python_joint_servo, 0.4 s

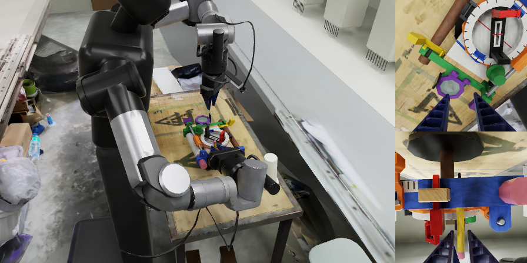R joints -27 -55 34 -83 -132 75 -13, 278 -97 132, -18 91 -37, -98 -19 0, 18. L joints -96 47 -69 -114 95 91 39, 286 55 206, 1 0 -100, -64 -77 -1, 30. Camera 113 -981 905, 9 78 -62, 99 -12 0
right.servo_j([-0.477, -0.951, 0.586, -1.450, -2.301, 1.314, -0.228])
right.gripper.move(0.018)
left.servo_j([-1.670, 0.827, -1.209, -1.997, 1.662, 1.586, 0.677])
left.gripper.move(0.030)

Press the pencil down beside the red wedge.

right.servo_j([-0.484, -0.989, 0.560, -1.401, -2.336, 1.384, -0.252])
left.gripper.move(0.032)
